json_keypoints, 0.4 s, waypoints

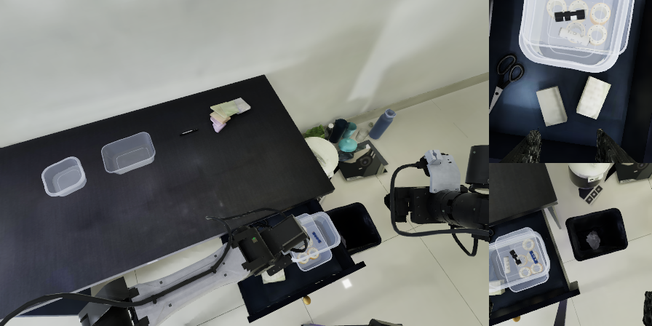R 279 -351 301, 47 2 -88, 2 -100 -1, 94. L 224 -80 95, 21 -30 -93, -88 -47 -4, 37. Camera 77 14 832, 49 -2 -87, -3 -100 1
{"right": {"points": [222.7, -352.7, 406.8, 277.7, -293.7, 301.2, 279.7, -407.6, 300.1]}, "left": {"points": [199.3, -43.8, 207.3, 198.6, -93.2, 94.2, 249.2, -66.0, 96.6]}}

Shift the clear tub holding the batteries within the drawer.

{"left": {"points": [194.4, -103.9, 187.7, 189.0, -157.9, 76.9, 242.6, -137.9, 79.3]}}
